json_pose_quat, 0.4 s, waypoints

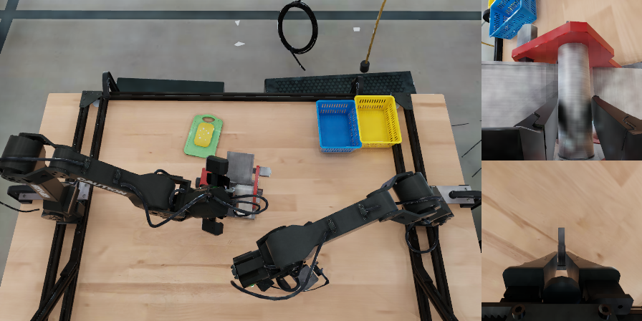R -122 -99 75, 13 -12 -98, 61 -77 17, 10. L 31 30 120, 46 -58 -67, -79 8 -61, 25. Camera -297 2 1028, 41 1 -91, 1 -100 -1
{"right": {"position": [-0.122, -0.099, 0.075], "rotation": [0.077, 0.941, 0.328, 0.043], "gripper": 0.010}, "left": {"position": [0.031, 0.030, 0.120], "rotation": [0.014, -0.542, 0.736, -0.405], "gripper": 0.025}}

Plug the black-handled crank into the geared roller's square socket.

{"right": {"position": [-0.102, -0.098, 0.075], "rotation": [0.084, 0.918, 0.378, 0.091], "gripper": 0.000}, "left": {"position": [0.030, 0.030, 0.120], "rotation": [0.012, -0.541, 0.736, -0.406], "gripper": 0.000}}
